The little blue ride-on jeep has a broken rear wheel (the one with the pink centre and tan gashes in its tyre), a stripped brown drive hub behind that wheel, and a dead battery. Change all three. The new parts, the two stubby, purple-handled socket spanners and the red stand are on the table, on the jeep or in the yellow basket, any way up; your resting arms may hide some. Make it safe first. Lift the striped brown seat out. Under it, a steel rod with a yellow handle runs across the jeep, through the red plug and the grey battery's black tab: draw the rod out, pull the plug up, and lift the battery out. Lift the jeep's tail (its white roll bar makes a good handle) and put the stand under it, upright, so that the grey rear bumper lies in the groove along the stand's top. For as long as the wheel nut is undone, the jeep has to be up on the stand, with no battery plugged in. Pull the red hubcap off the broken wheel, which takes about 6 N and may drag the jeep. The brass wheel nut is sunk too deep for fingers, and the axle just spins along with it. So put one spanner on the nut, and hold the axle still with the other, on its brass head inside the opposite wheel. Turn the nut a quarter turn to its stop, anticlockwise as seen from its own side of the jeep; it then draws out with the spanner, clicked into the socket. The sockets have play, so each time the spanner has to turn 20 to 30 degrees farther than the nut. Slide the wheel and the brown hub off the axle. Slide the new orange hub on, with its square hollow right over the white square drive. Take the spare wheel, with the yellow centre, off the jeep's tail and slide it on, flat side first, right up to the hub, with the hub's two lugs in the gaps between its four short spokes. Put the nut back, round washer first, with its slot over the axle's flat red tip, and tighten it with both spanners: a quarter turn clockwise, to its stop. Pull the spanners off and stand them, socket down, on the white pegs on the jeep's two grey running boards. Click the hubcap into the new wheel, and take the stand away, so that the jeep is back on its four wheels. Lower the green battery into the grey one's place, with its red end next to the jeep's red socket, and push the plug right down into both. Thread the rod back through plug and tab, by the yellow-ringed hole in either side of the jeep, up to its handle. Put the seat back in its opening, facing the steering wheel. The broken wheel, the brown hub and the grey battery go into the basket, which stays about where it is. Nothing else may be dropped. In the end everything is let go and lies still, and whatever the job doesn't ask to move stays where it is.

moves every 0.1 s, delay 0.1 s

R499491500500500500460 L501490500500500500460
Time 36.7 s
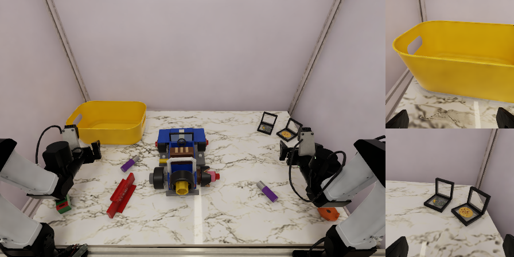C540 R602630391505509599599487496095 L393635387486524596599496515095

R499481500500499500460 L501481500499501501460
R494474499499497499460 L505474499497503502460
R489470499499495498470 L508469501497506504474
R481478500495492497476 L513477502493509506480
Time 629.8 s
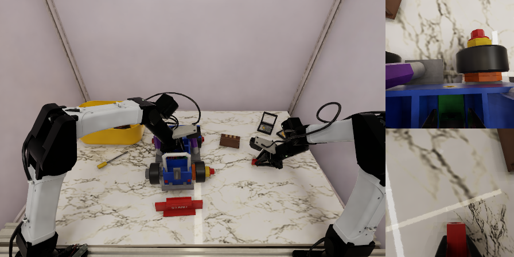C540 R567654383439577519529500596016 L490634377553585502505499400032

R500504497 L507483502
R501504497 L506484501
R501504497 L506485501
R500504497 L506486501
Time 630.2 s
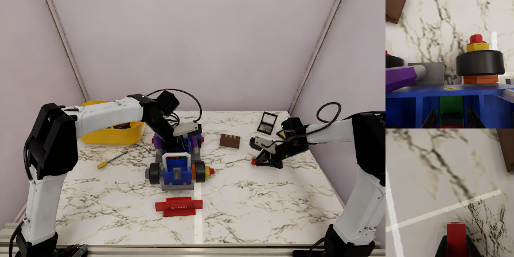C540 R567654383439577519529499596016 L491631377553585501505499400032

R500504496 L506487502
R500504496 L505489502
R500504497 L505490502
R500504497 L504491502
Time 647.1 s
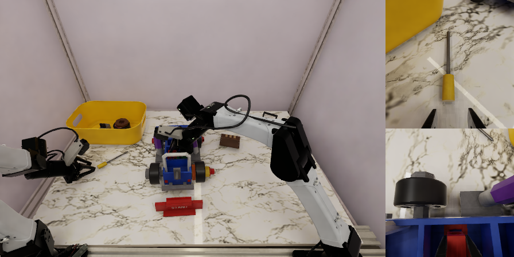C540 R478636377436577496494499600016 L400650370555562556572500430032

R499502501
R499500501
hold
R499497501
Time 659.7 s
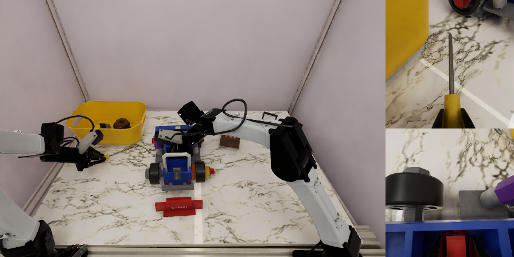C540 R478640378435576498494498600026 L412645379563565542556499417017

R521460502499500500500 L541486485495528493490
R532458505 L538485486496526492490
R542454508500501502500 L535484487497524491490
R545454511501501503500 L529484489498520491490
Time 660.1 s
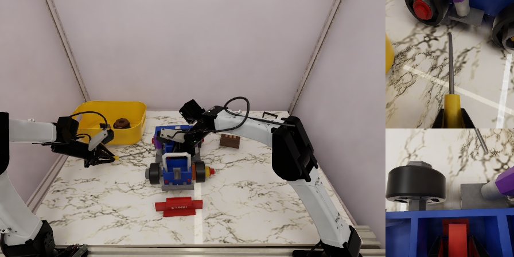C540 R483638378437578496495501600026 L422645377572566522535493407017

R548459513502501504500 L526484490499517491490
R548464515503501504500 L524484491499515491490
R550471513502501504500 L523483492499514490490
R536472508502499504500 L518483495500511491490
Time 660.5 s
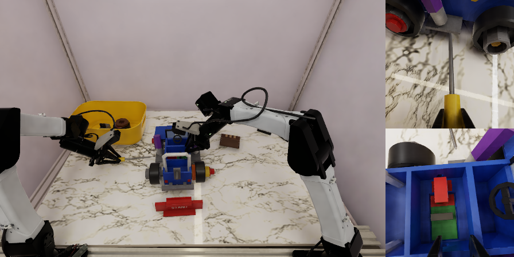C540 R497633383437578499500501600026 L428644376576565510521490403017

R537476507502500504500 L517484495500510491490
R537476507503499505500 L516483495500509491490
R543476508502500506500 L518483496499509491490
R533471510504500507500 L516483497499508491490
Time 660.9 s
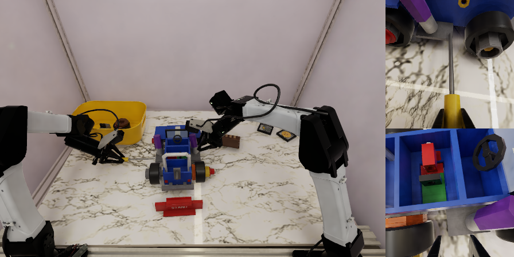C540 R510635386439579499503504600026 L431644376577563504513490401017

R534470513505501507500 L514484497500506492490
R534473511505500507500 L513484496500504492490
R539476511505501507500 L513484497500504492490
R530476509505500507500 L512484497500503492490
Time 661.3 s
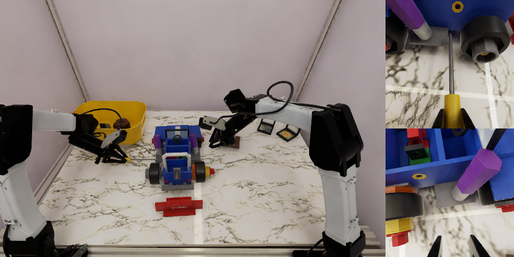C540 R521635390438578502508504600026 L434644375578562500509489401017

R533477512505501507500 L510484498500502493490
R533477513506501507500 L509484499500502493490
R538479514506501507500 L508485499500501493490
R531478511506500507500 L508484500500501493490
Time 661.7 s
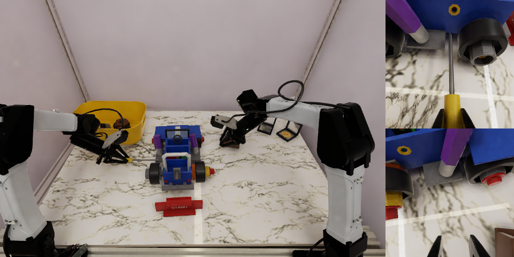C540 R532636394437578505513504599026 L435644375578562499507489401017

R532479514506501507500 L507484500500501493490
R531480513506501507500 L507484500499501493490
R536482514506502508500 L507484500499501493490
R527481511506500507500 L507484500500501493490
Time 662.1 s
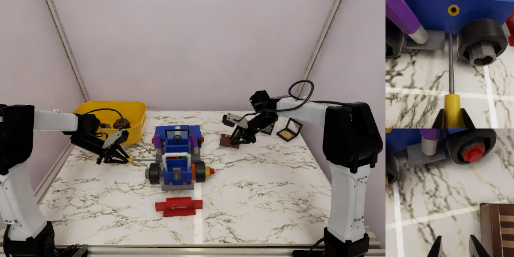C540 R543638398436577509518504598026 L435644375578562499507489401017

R528483513506501507500 L506485499499501493490
R523483512507500507500 L506485499499501493490
R523487512506500507500 L506485499499501493490
R518488509505499506500 L506485499499501493490
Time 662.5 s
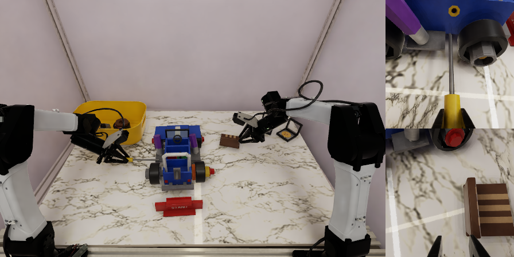C540 R552639402435575513522502597026 L435644375578562499507490401017

R515491510504499505500 L506485499499501493490
R510494509504499505500 L506485499499501493490
R506497509503498505500 L506487499500501494490
R506499509502499505500 L504491499500501495490
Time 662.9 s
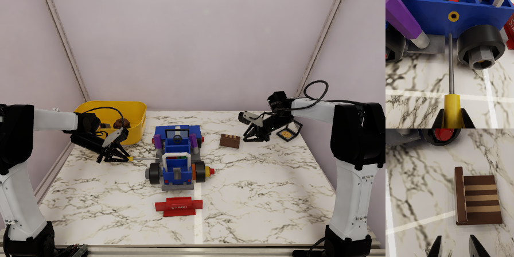C540 R556639404435574516524500597026 L436642375580560499507489401017

R503501507501499505500 L502495498
R500500506502498505500 L501496499
R497499506502498505500 L501497500
R496499504501498505500 L501498500
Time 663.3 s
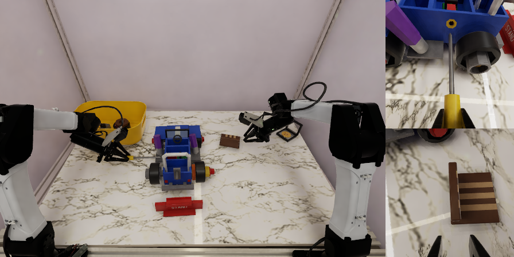C540 R557641406434573517524499597026 L437641375582558498506488401017

R496499503501498504500 L500498501
R496498502500498504500 L500498501
R497496502500499504500 L500498501
R498495501500499504500
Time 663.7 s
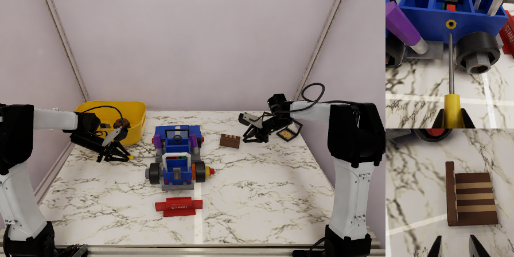C540 R557643407434573518524498597026 L437640375582558498506488401017

R498494501500499504500
R498494500500499504500
R498494500500499504500
R498494500500499504500
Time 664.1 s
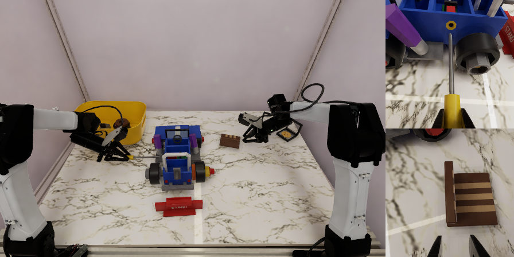C540 R557643407434573518524498597026 L437640375582557498505489401017

R498493500500499504500
R498492500500499504500
R498492500499499504500
R498492500499499504500
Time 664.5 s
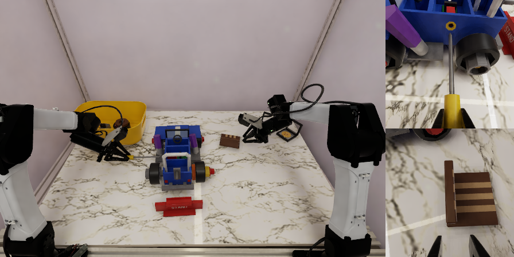C540 R557643407434573518524498597026 L437640375582557498505489401017

R498492500499499504500
R498492500499499504500
R498492500499499504500
R498492500499499504500 L503500499499499500490
R498492500499499504500 L506500499
R499493501500499503500 L506500499498499500490
R499494501 L508500498
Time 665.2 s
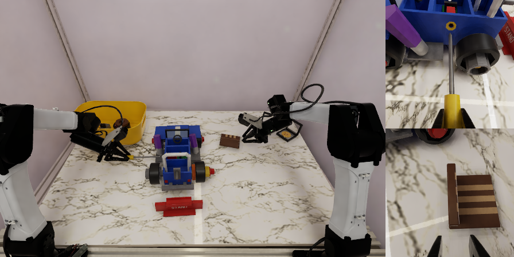C540 R556643407432572517524499597026 L437640375582557498505488401017

R500495502 L509500498497500500490
R500495502 L509500498
R500495503 L507500499
R500495502 L505500500
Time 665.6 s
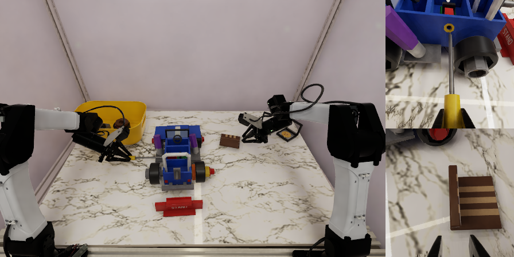C540 R556642406432571517523500597026 L439640374582557496505486401017

R500495502 L504500501
R500495502 L504500501
R500495503 L504500501
R501495503 L504500501
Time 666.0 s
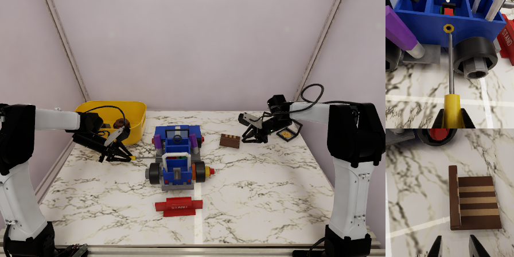C540 R556642406432571517523500597026 L439640374582557496505485401017

R501495503 L503500501
R501495503 L503500501
R500496502 L503500501
R500495502 L502500501
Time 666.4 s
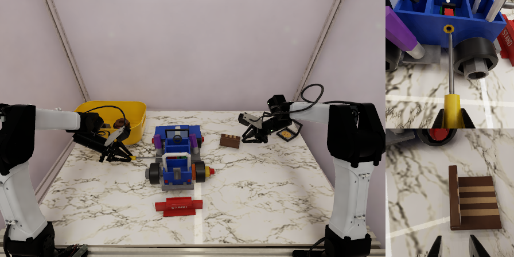C540 R556642407431571517523500597026 L439640374582557496505485401017

R500496502 L502500500
R500496502 L502500500
R500496502 L502500500
R500496502 L502500500
R500496502 L502500500
R500497502 L502500500
R500498501
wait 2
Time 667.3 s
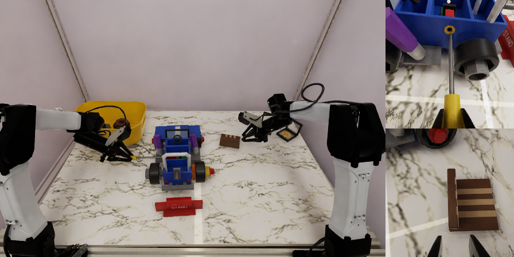C540 R555641407431571517523499597026 L440640375582557496505485401017

hold
L504500500
L507500500
L510500500
L511500500
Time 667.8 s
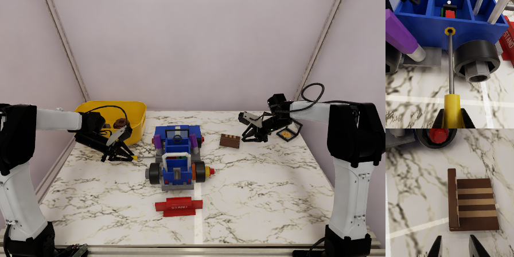C540 R555641407431571517523499597026 L442640375582557496505485401017

L513500501
L514500500
L516500500
L516500500
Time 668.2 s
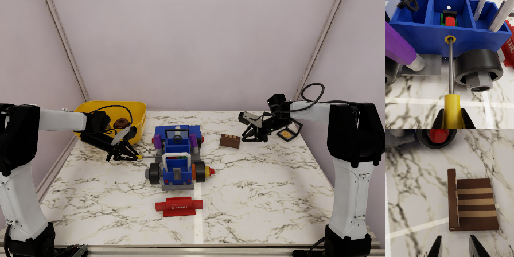C540 R555641407431571517523499597026 L446640375582556495504485401017

L516500500
L516500500
L516500500
L516500501
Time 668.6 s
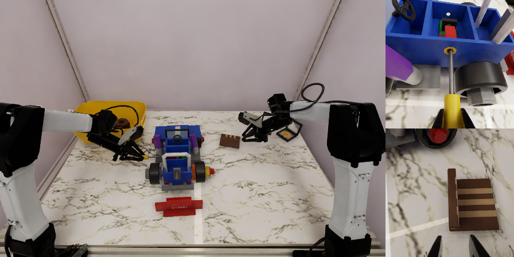C540 R555641407431571517523499597026 L452640376583556494504484401017

L516500501
L516500501502498502490
L516501501502498502490
L516501501502499502490
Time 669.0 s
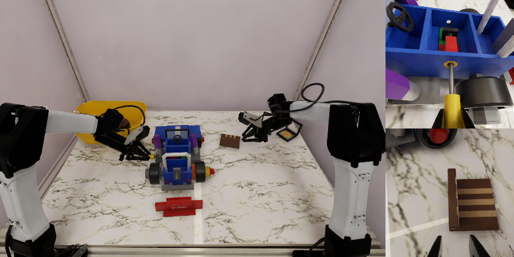C540 R555641407431571517523499597026 L458640376583555495504484401017

L516500502502499502490
L515500502502499502490
L511500502502499502490
L510501502
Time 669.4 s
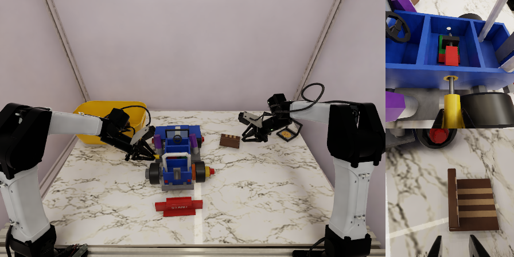C540 R555641407431571517523499597026 L462640376583556495505484401017

L509501502
L509501502
L509501502
L510501502
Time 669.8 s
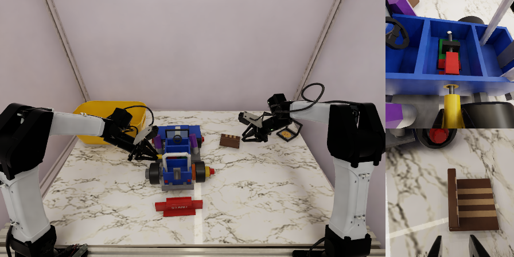C540 R555641407431571517523499597026 L465640376583556495505484401017

L508501502
L507501502
L506501502
L505501502
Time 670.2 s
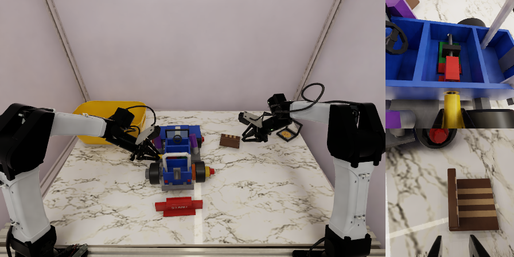C540 R556641407431571517523499597026 L466640376583556496506484401017

L504501502
L504501502
L504501502
L503501502
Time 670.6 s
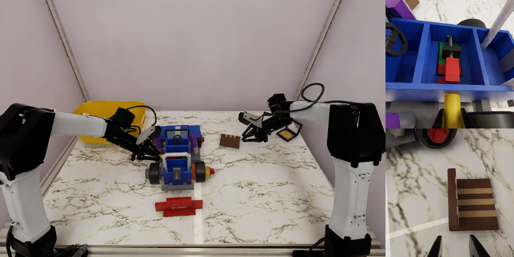C540 R556641407431571517523499597026 L467640376583556496506484401017

L502501502
L502501502
L502501502
L502501502
L502501502
L502501502
L502501502
L502501502
L502501502
L502500502
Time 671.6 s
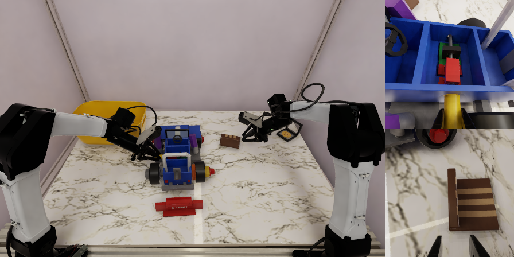C540 R556641407431571517523499597026 L467640376582557496506484401017

L502500502
R494505501499500499510 L502500502
R489510502499500499510 L502500502
R485513503499499498507 L502500502
R485514503 L502500501
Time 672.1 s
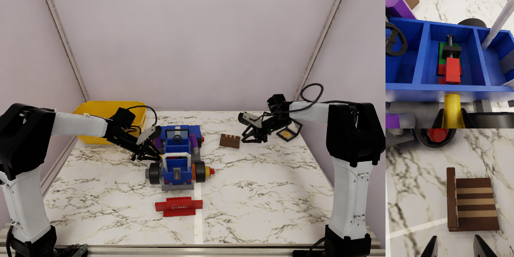C540 R555643407431571516523500597035 L467640376582557496506484401017

R485509503 L502500501
R486507504 L502500501
R489506505502502498500 L502500502
R491508506501502498500 L502500501
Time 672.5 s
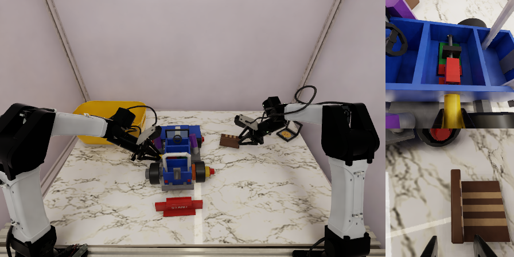C540 R552646407431571515521500598036 L467640376582557496506484401017

R490510505501502498500 L502500502
R490511503500502498500 L502500502
R491509503500502498500 L502500501
R492508502500502497500 L502500502
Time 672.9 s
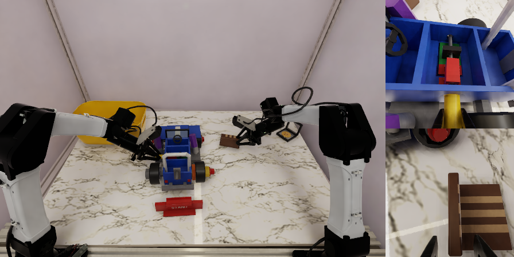C540 R550647408430570515521500598036 L467640376582557496506484401017

R493508502500502497500 L502500501
R495507502500502497500 L502500502
R495506502501502497500 L502500501
R496505502501502498500 L502500501
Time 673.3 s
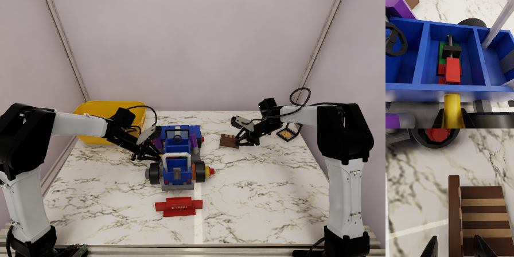C540 R549648408431571515521500598036 L467640376582557496506484401017

R496504502501502498500 L502500502
R496504500 L502500502
R496505499500502497500 L502500502
R497505499499502497500 L502500501
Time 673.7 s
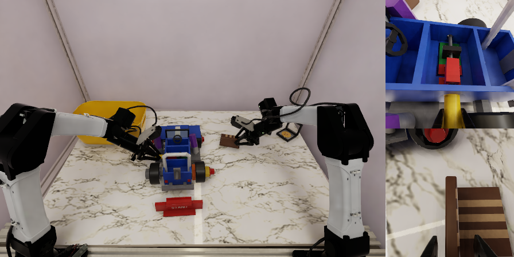C540 R549648409431570516522499598036 L467640376582557496506484401017

R497505499499501497500 L502500502
R497505499 L502500501
R497505498 L502500502
R497505499 L502500502
R497504499 L502500501
R497504499 L502500502
R497504499 L502500501
R496504499 L502500502
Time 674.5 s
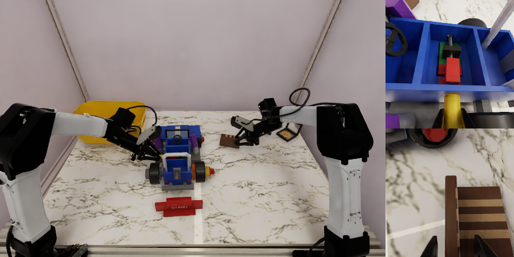C540 R549648409431571516522499598036 L467640376582557496506484401017

R497503499 L502500501
R498503499 L502500501
L502500502
L502500502
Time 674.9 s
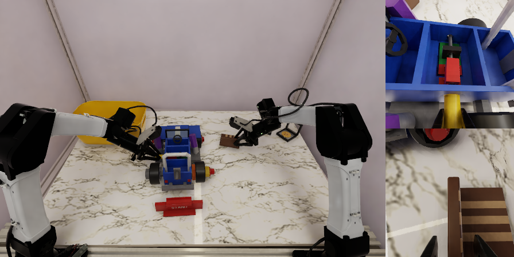C540 R548649409432572516521499598036 L467640376582557496506484401017

R500501500500502499465 L502500502
R500501500500502500465 L502500502
R500501500500501500480 L502500502
R500501500500501500489 L501500501
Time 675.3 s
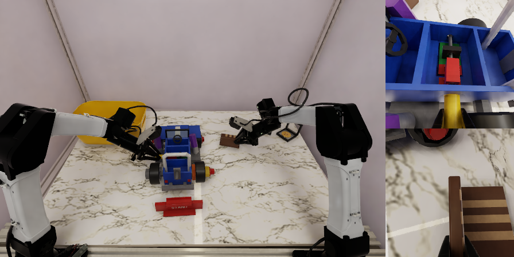C540 R548649409432572516522499598012 L467640376582557496506484401017

R500501499500501500489 L502500501
R500501499500501500489 L502500501
L502500502
L502500502
L502500501
L502500501
L502500502
L501500502
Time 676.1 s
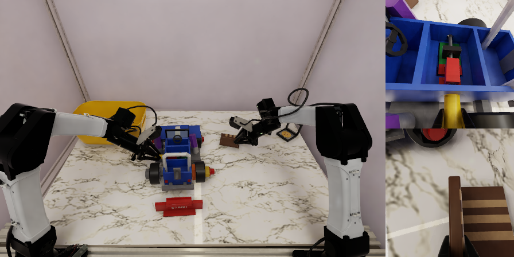C540 R548649409432572516523499597012 L467640376582557496506484401017

R500501498 L502500502
R500501498 L502500501
R500501498 L502500502
R500501498 L502500501
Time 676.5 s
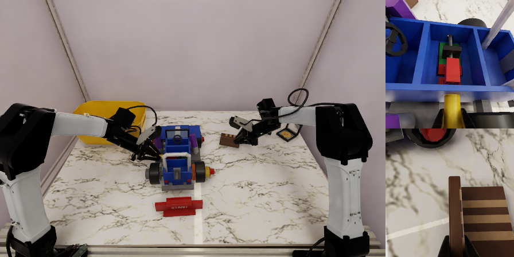C540 R548649409432571517523499597012 L467640376582557496506484401017

R500501498 L502500501
R500501498 L502500502
R500501498 L502500501
R499486497 L501500502502500500514
R497471496 L502500501502500500509
R492458492 L502500501502500500508
R487445489500498500490 L496501503
R485439491 L490502505499497501500
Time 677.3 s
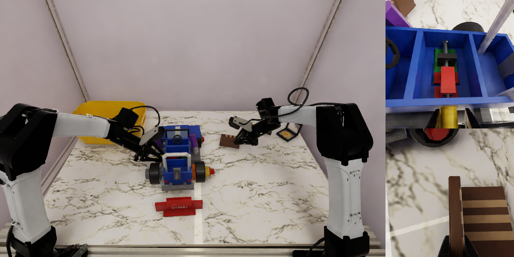C540 R547648406434574513523503597012 L470639375583556495503487401026

R480431493505498503490 L488498504499497501500
R477429493506498503490 L487495504499497501500
R475429490506498504490 L485492504498497501500
R472431488506497504490 L483488503498497501500
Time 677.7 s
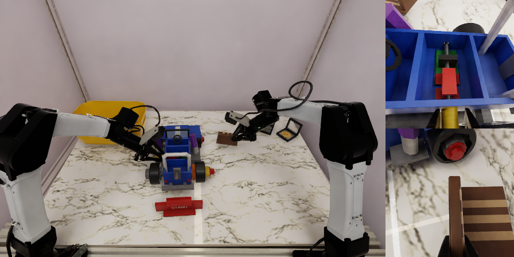C540 R541636402435575511520503598012 L470639376583556495503487401026

R471434485505496504490 L480485503498497501500
R470436485505496504490 L479482501499497501500
R469439483505496504490 L476479501499496502500
R468441481505495504490 L474475501500494502500
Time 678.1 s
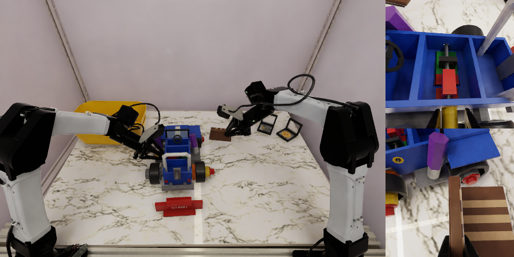C540 R531626397435575508516503599012 L469637376582557494503485401026

R467442480505495505490 L473470501501494502500
R466444479506495505490 L470472501501491504500
R465447478506495506490 L468476502501488507500
R464450477505495506490 L466482502500485509500
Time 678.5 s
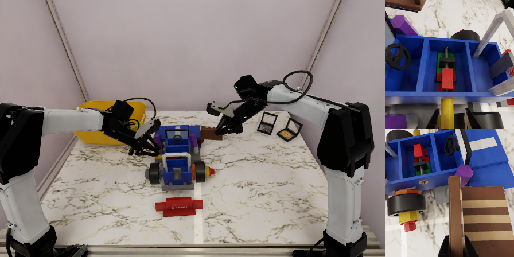C540 R521619389434575503509504599012 L466630376581558497507486401026

R463453478506494506490 L464487501499482510500
R462455478506494507490 L462493499497480510500
R462461479506494506490 L460499497496479511500
R461471478505494506490 L461503498495479510500
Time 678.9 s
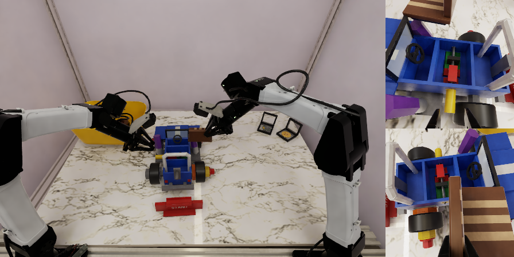C540 R512615383435576501505503600012 L462625376578562507517489402026

R452476472505490509490 L461503499496479510500
R446480469504487511490 L463504499496480509500
R441486466504485514490 L464504499497481508500
R438490466504483516490 L467503499497483507500
